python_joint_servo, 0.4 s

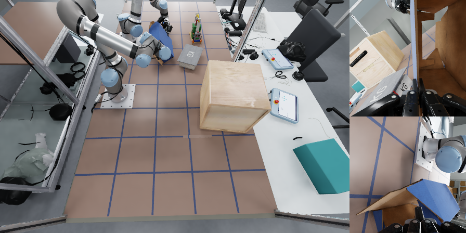R joints 79 -100 125 -77 -43 135, 309 -98 229, -27 81 -53, -16 50 85, 0. L joints -48 -113 -125 -117 37 -147, 401 258 129, 9 -99 -5, -79 -5 -61, 4. Camera 421 -1124 993, 3 49 -87, 100 -3 2
right.servo_j([1.380, -1.749, 2.176, -1.342, -0.751, 2.348])
right.gripper.move(0.000)
left.servo_j([-0.846, -1.981, -2.181, -2.039, 0.641, -2.566])
left.gripper.move(0.004)

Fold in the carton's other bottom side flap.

right.servo_j([1.351, -1.845, 2.169, -1.214, -0.769, 2.315])
left.gripper.move(0.000)
